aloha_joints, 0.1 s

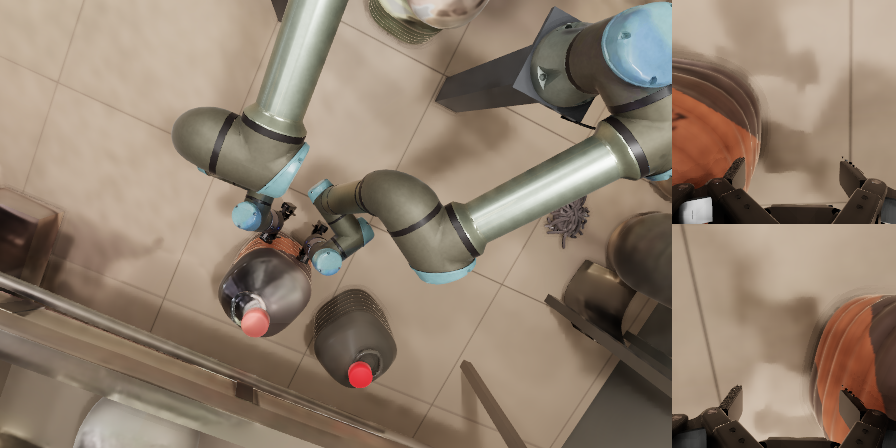R joints -121 16 52 -169 -95 66, -660 -42 147, -12 17 -98, -98 11 14, 88. L joints 272 14 61 -176 -69 -75, -646 46 163, -15 -37 -92, 98 -18 -8, 87. Camera -314 85 1531, -18 -14 -97, 43 -90 5
[4.754, 0.241, 1.066, -3.066, -1.202, -1.313, 0.99, -2.111, 0.281, 0.901, -2.946, -1.661, 1.161, 1.00]

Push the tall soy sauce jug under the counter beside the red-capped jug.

[4.755, 0.256, 1.060, -3.070, -1.196, -1.312, 0.99, -2.110, 0.285, 0.896, -2.948, -1.664, 1.162, 1.00]
